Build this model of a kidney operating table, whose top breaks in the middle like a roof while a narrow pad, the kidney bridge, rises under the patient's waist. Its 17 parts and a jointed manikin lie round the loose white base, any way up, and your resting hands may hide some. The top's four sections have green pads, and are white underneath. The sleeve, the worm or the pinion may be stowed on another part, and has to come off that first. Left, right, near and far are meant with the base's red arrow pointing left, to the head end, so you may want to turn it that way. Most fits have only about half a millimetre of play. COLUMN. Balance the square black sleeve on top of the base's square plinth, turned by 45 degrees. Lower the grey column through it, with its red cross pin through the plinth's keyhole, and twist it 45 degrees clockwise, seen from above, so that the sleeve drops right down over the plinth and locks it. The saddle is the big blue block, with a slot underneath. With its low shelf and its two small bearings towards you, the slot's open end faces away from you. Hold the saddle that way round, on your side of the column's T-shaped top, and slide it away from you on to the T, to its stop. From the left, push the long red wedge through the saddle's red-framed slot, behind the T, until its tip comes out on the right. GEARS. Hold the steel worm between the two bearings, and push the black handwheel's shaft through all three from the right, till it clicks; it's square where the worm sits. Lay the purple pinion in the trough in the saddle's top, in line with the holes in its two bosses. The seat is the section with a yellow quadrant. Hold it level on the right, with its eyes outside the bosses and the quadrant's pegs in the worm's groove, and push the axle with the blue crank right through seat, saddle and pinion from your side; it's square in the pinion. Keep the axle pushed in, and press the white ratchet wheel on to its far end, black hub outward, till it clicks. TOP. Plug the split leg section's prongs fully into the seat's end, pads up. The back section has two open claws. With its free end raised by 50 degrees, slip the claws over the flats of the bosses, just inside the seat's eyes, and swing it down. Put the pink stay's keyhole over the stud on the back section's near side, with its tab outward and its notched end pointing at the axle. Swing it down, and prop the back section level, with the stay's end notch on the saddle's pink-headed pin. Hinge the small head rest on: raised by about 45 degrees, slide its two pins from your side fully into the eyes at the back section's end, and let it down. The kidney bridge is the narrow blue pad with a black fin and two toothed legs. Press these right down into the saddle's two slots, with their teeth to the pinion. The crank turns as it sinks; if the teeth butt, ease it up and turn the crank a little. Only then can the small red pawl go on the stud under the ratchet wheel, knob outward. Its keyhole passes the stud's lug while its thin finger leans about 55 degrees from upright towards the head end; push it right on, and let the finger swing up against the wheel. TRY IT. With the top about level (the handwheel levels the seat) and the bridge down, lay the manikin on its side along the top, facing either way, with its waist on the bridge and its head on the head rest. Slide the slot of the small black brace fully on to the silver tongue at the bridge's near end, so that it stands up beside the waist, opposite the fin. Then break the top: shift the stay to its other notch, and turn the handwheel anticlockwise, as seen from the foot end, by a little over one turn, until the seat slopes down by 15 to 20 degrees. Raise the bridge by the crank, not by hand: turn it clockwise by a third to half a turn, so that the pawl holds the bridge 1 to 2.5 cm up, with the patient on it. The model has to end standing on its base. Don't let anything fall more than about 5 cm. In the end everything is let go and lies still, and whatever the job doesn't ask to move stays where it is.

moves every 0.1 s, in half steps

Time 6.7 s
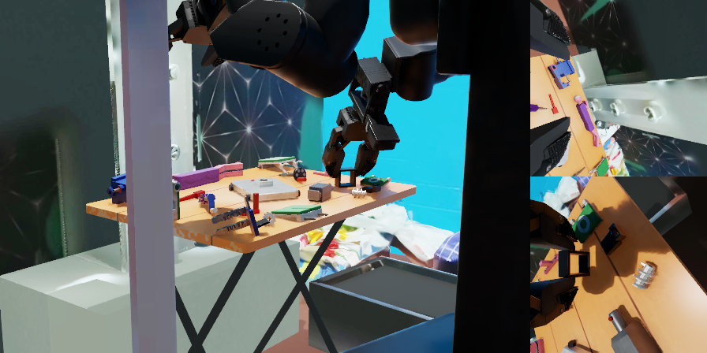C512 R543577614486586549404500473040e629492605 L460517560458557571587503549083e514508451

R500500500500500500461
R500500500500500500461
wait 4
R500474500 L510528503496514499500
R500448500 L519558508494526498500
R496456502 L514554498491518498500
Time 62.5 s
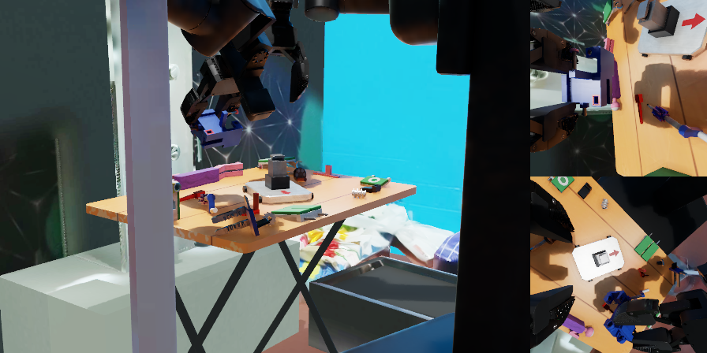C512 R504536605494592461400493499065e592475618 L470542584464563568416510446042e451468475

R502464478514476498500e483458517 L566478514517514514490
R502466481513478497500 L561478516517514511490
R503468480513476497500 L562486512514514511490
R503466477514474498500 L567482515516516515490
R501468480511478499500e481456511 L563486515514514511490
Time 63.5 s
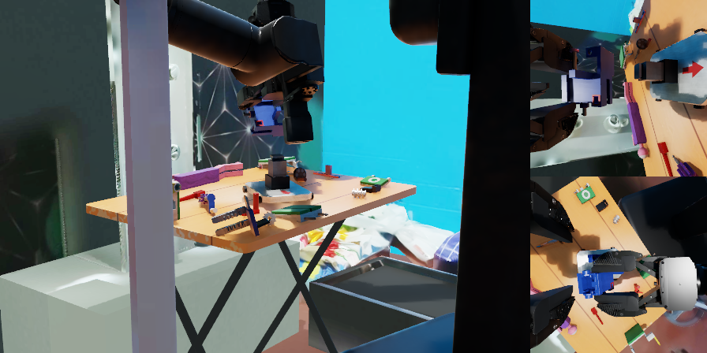C512 R505526600504596474403497475065e588463622 L497535591471537588405501468042e457481482

Re497472507 L525500507508504506490
L531502507506506505490
L523502506505506504490
L518500507505504504490
Re497482503 L516500505505504504490
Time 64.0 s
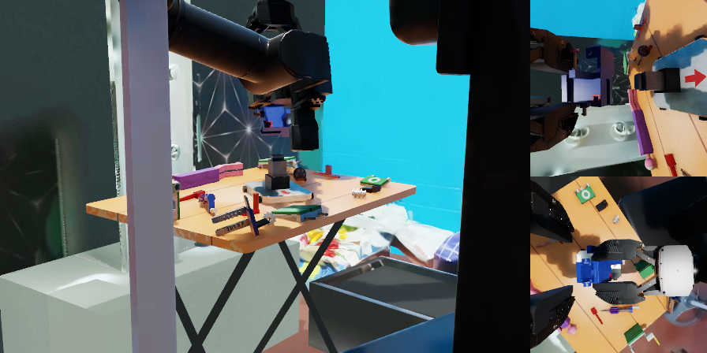C512 R505526599504596473403497475065e587459623 L503535593473531591404498472042e459484485

Re496478505 L516500503
L513500503503502503490
L515498504505502504490
L510500503
L507500501e505508494
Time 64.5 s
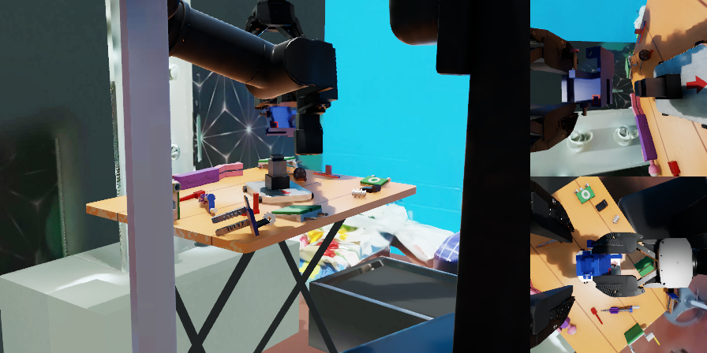C512 R505526599504596473403497475065e587456624 L506536593474527593403496474042e460486486

Le503504493
hold
L499496504
L499496504
L499496502
hold
hold
L500498503
L500498503
hold
L500496503
L500496503
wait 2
R500518490
R501536483498498499500
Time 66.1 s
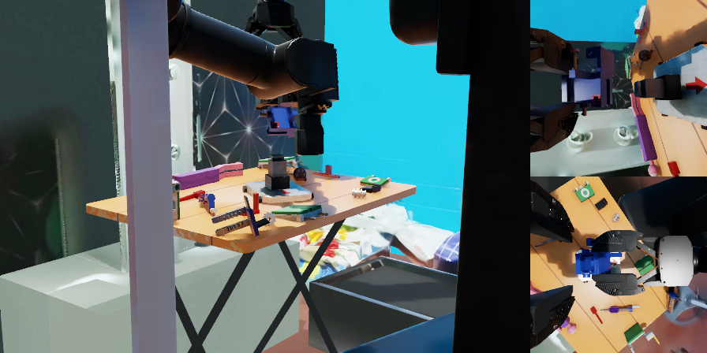C512 R505528598504596473403497475065e587457623 L506535593474527593404496474042e461487485

R504530485
R504526488
R502526491
R504526488
R502522491498498499500
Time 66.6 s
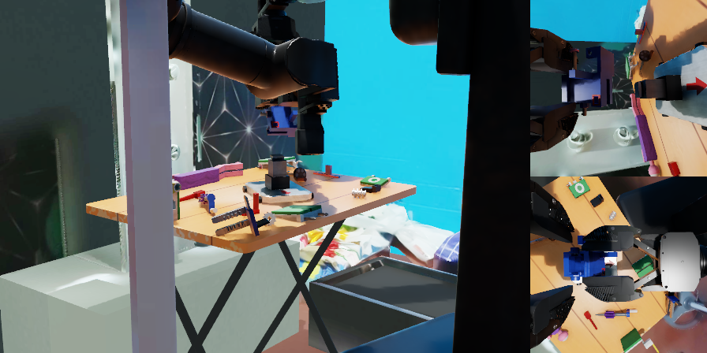C512 R505534596505596473403497474065e587460622 L507535593474527593404496474042e461487485

R501518493
R501518496
R501512498e497496500
R501512498e497496500
R500512500
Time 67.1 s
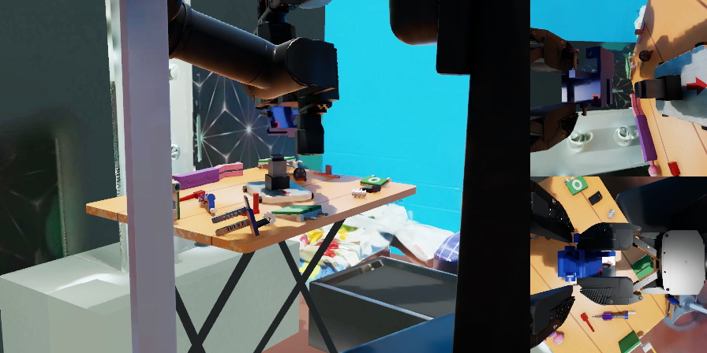C512 R506537594505596472404497473065e586460622 L507535593474527593404496474042e461487485

R500512497
R500512497
R501510498501500498460
R500506500501500498460
R500502500500500500460
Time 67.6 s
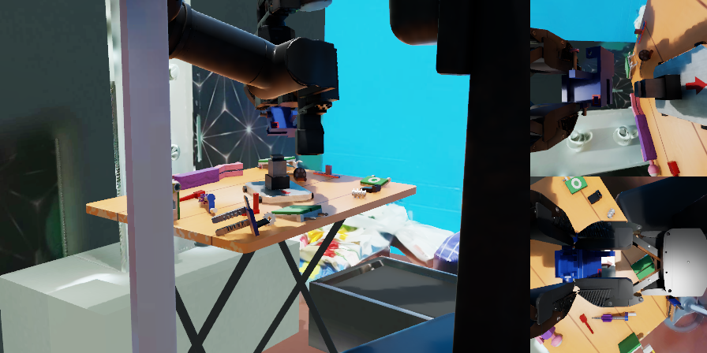C512 R506539594506596472404498473053e585461622 L506535593474527593404496474042e461487485

R500502500500500500460
R500502500500500500460
R500502500500500500460
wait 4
L500500500500502500514
L500500500500502500509
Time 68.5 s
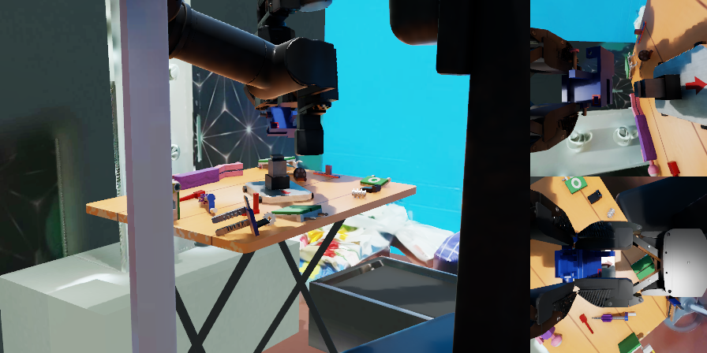C512 R506539594506596472404498473053e586461622 L507535593474527593403496475045e461487485

L500500500500500500508
L497504497
L497504497
L495506496
L495506496
L503498471
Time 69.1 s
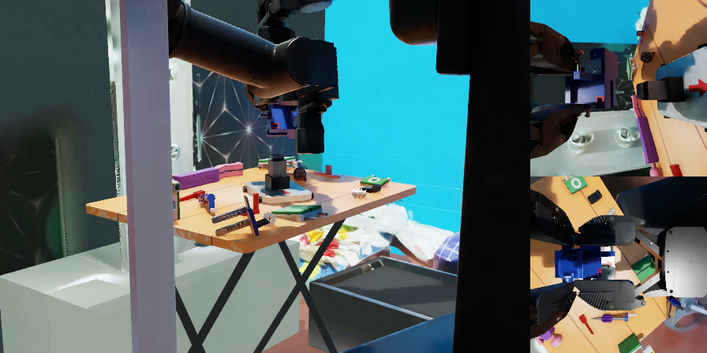C512 R506539594506596472404498473053e586461622 L507534593475526593403497475050e461486484

L510492446
L511498429
L506502425
R507498503508500499490 L490514426
R518496507517498498490 L478526426
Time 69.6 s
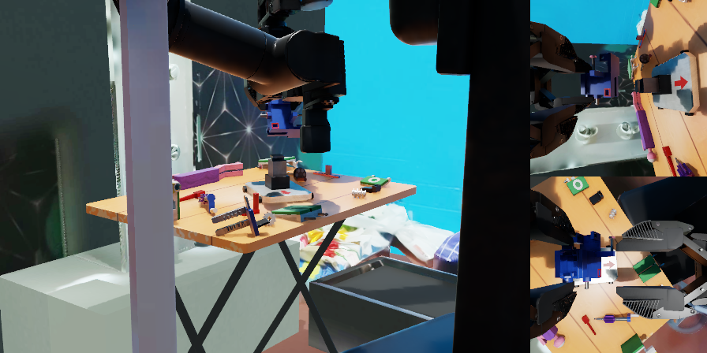C512 R506539594505597474404498474053e586461622 L508531580475525593403497475050e459484476

R525494504520496498490 L468532425
R517496501513496497490 L477524448
R517504501514496498490 L477526448e503484451
R519510508518498499490 L475524439e504480444
R527512504518496499490 L465532426
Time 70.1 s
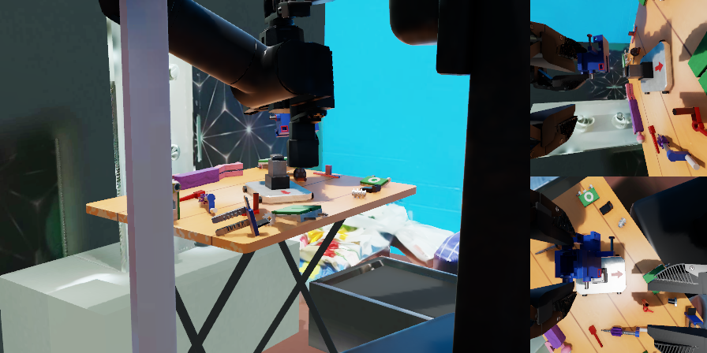C512 R511540596507599491404504472053e588458623 L502535564475525593403497475050e459479463

R519508502513496500490 L478524451
R522516502517496501490 L489518476
R527522508527496504490 L496510492
R535526498528492507490 L496510492
R533524491525490510490 L498508493
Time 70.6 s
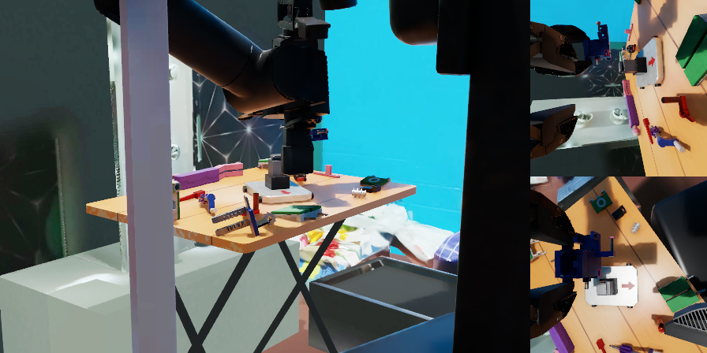C512 R516544599502599513405506469053e591459624 L500537560475526593403497475050e459477459

R520516491515494507490 L498508493
R517518485506496505490 L498508493
R508518491507498508490 L498508493
R512522489503498505490 L498508493
R509518489503498505490 L497508495
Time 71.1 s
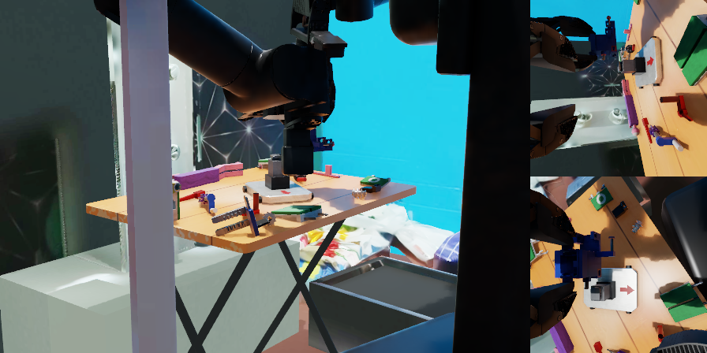C512 R518548597495598520406502467053e593461624 L500537560475527593403497474050e459477459

R508514493505498504490 L497506497
R508514491503498503490 L497504497
R506514492503498503490 L498502499
R506514492503498505490
R506510492
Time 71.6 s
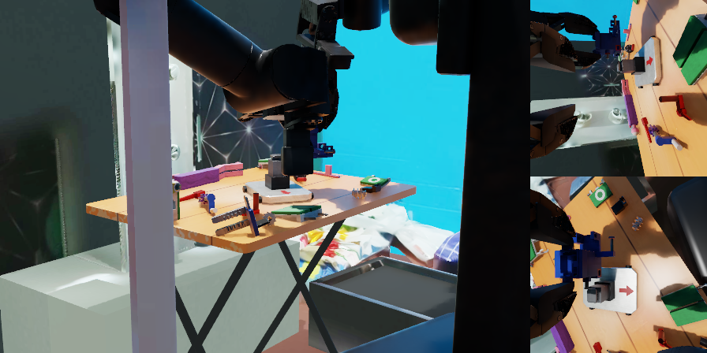C512 R519551596491597524406500466053e593463623 L500538560474527593403496474050e459477459

R505506494
hold
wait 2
R493500497
R488498493
R487498494
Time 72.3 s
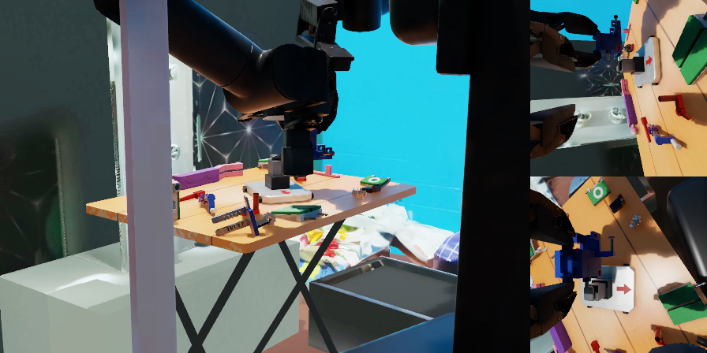C512 R518551594491597524406500465053e592463623 L500538560474527593403496474050e459477459

R493498499
R493500499503502500490
R491498495
R488500493
R491500498
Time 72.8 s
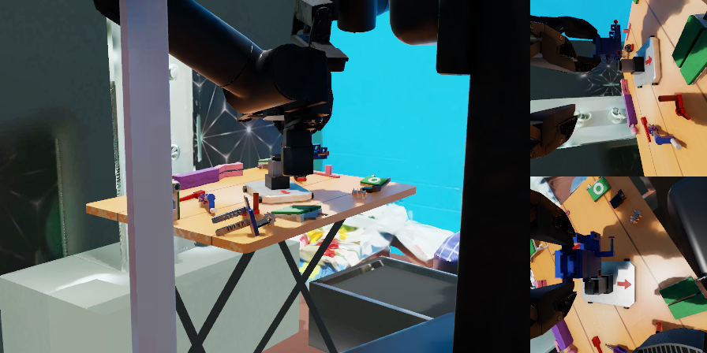C512 R516551593491596525406500466053e589464622 L500538560474527593403496474050e459477459

R496500499
hold
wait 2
R498498499
R494498498
R491498495
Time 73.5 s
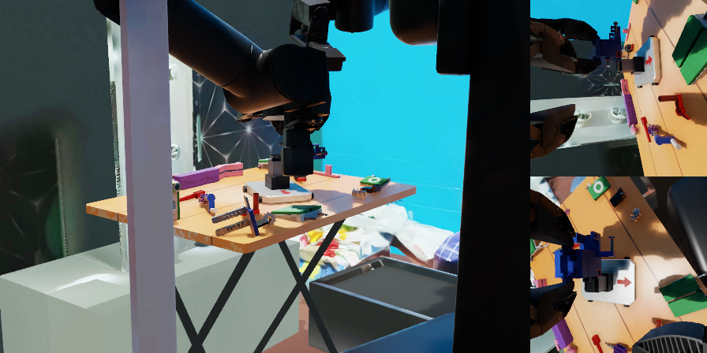C512 R515551593491596525406500466053e588464622 L500538560474527593403496474050e459477459

R488500496
R491500498
R491500498
R490500497
R493500497
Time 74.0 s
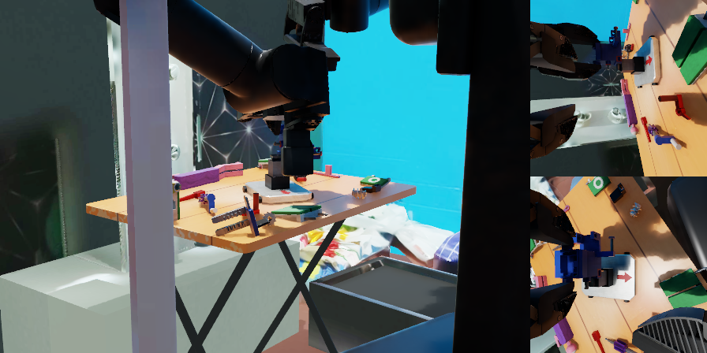C512 R512551592491596525406500466053e586464621 L500538560474527593403496474050e459477459

hold
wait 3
R498500499
R496502499
R493502497
R491502495
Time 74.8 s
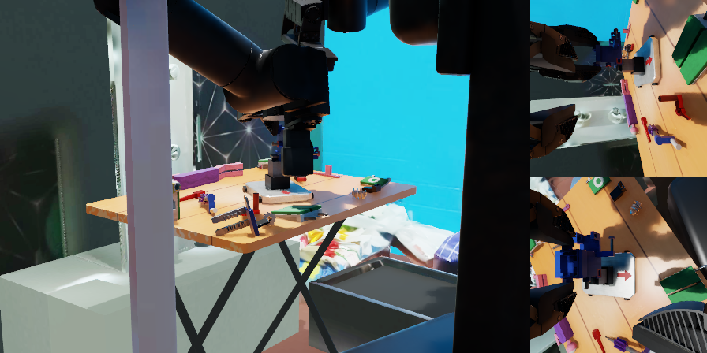C512 R511551592491596525406500466053e585465620 L500538560474527593403496474050e459477459

R488502496
R488502496
R488502496
R490502497
R488502496
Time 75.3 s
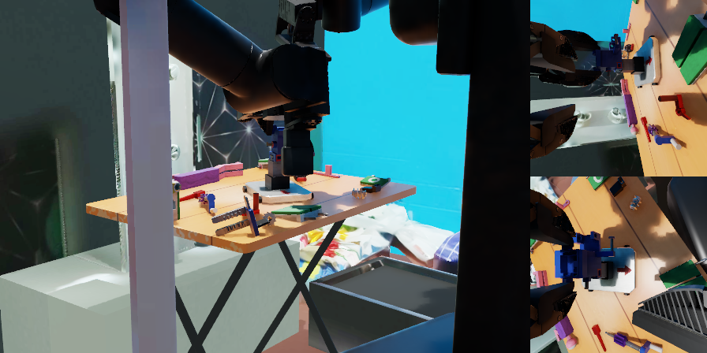C512 R508551591491596525406500466053e582465619 L500538560474527593403496474050e459477459

R488502496
R488502496
R500500500
R500500500
hold
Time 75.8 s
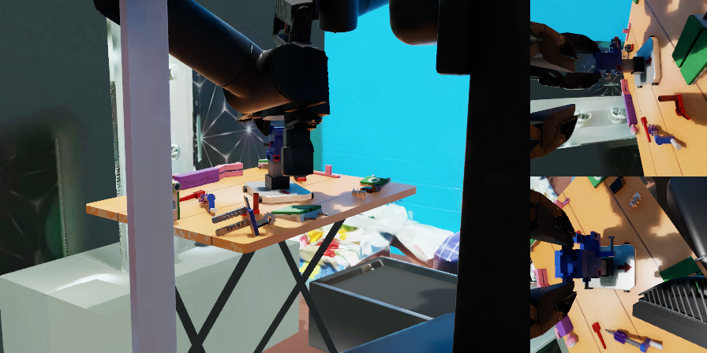C512 R507551590491596525406500466053e581465618 L500538560474527593403496474050e459477459

hold
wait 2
R496500499
R490500497
R488500496
R488500496
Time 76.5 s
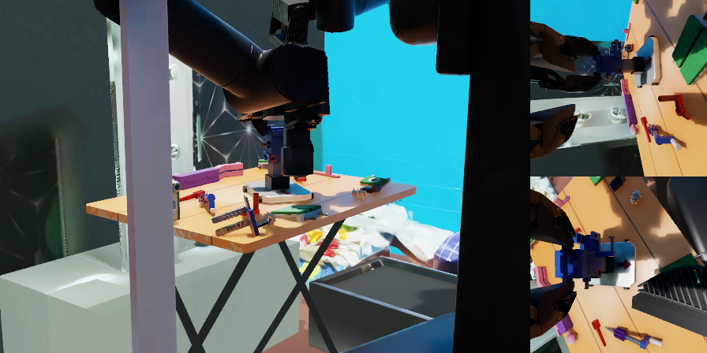C512 R505551589491596525406500466053e579465618 L500538560474527593403496474050e459477459

R494500498
hold
hold
hold
R498500499500500500514 L481514508492514501494
R498500499500500500513 L462528516482526503494
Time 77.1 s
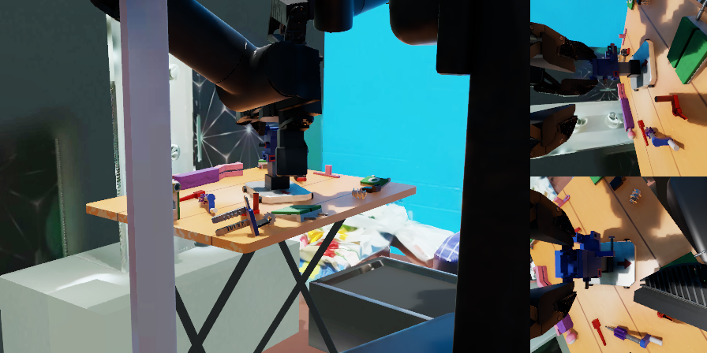C512 R505551589492596525406501466053e579465618 L500540560479530593402497479050e458475458

R499484494500500500512 L444528519480528509495
R503466493500500500507 L448524523481530508500
R503456490 L446526523481528508500
R505456491 L440524526481528508500
R502474494 L443524526481528508500
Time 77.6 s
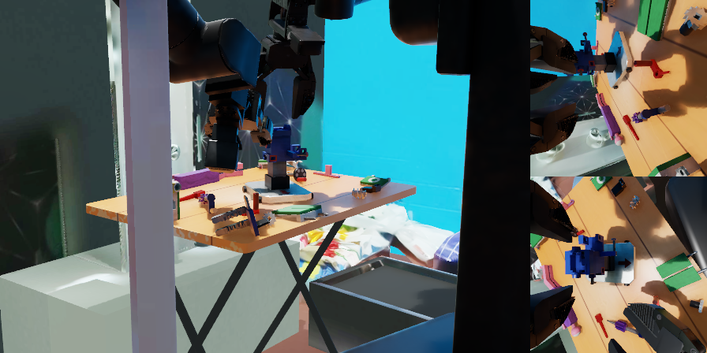C512 R505543587491596525406500466065e578462618 L488550564505549587401490511045e454461454

R501490498 L442522528481528508500
L445524527481530508500
Re495484503 L441522529481530508500
Re493482502 L445524530481530508500
L445522530481528508500
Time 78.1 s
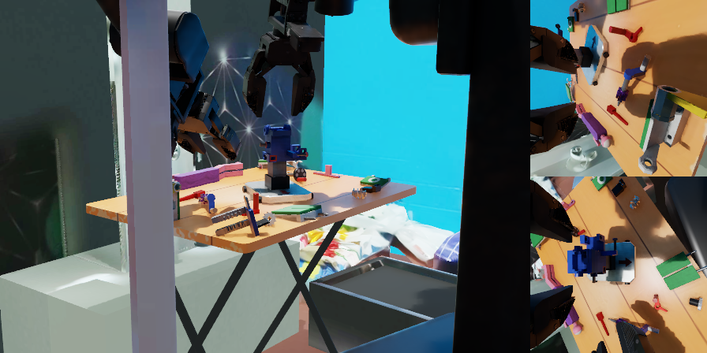C512 R505542587491596525406500466065e578460619 L477557568523564573408490537045e451458459

L446524529481530508500
L445524530481530508500
L466512524489516507500e495512535
L471510520491514505500e498512532
L477518512487520503500
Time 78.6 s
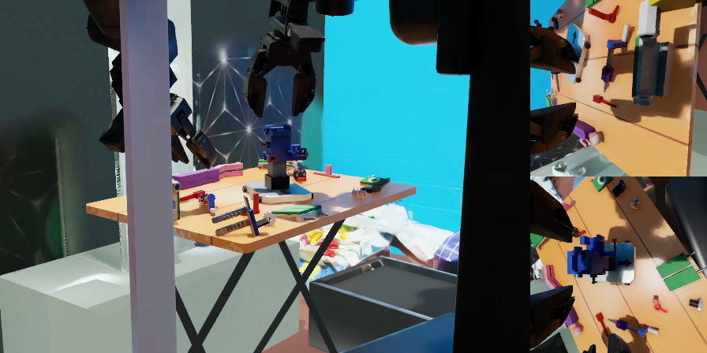C512 R505543587491596525406500466065e578460619 L467564573534576555419494559045e449460470

L468518518489520504500
L479506517495510503500
L483504512495508503500
L485508509493510502500
Re494488501 L484508510495510503500
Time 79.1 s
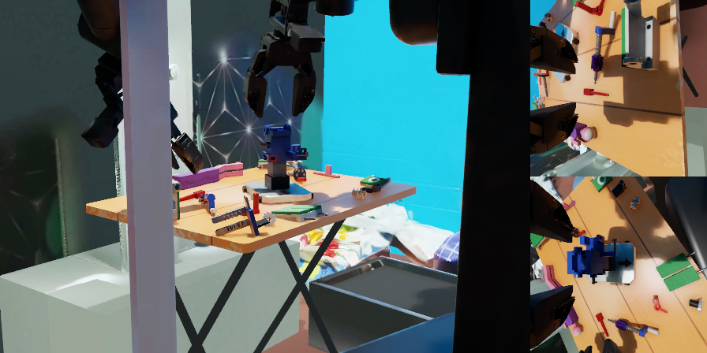C512 R505543587491596525406500466065e578460619 L462567575538581545426497567045e448461479

Re494488501 L488506508496508502500
L491506508496508502500
L491506508496508502500
L492506507496508502500
L491504505496508502500
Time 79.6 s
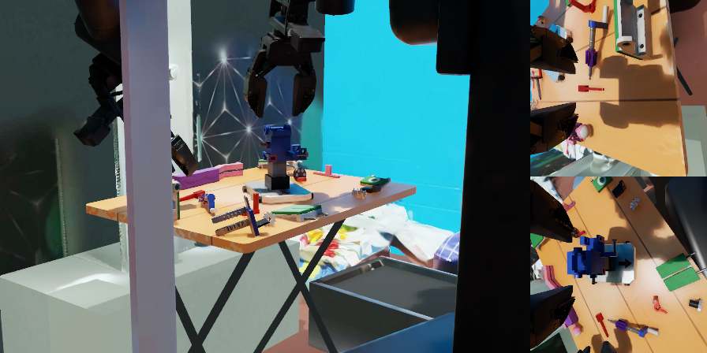C512 R505543587491596525406500466065e577458619 L459569576539583540430499571045e448462483

L495502503
L499500504
hold
hold
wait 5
L503508503500500500472
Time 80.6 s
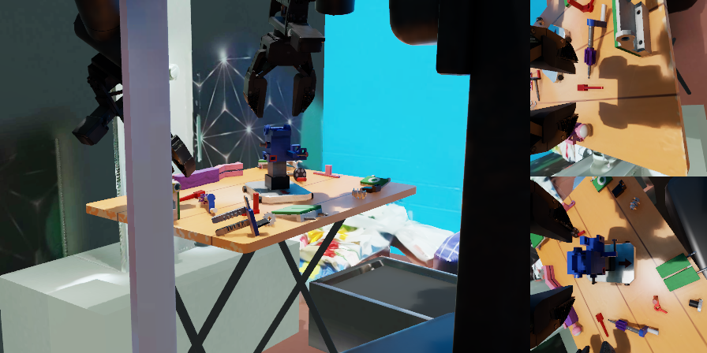C512 R505543587491596525406500466065e577458619 L459569577539583539431499572042e448462485

L505516504500500500472
L509522505500500500478
L507522503500500500492
L507522503
L507524503
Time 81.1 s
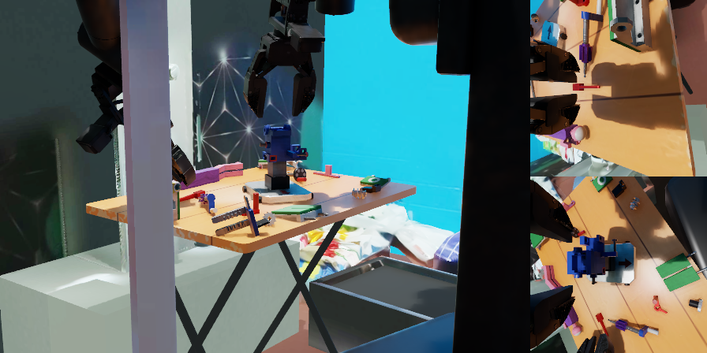C512 R505543587491596525406500466065e577458619 L460573578539583539431499573018e449465488

L509524505
L509524505
L509522505
L509520505
L509516505
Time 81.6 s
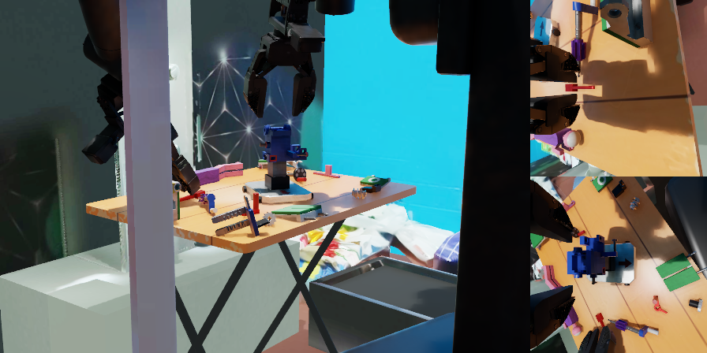C512 R505543587491596525406500466065e577458619 L462578580540583539431499573018e450468491

L506510502
L503508503
L505510504
L506512505
L506512505
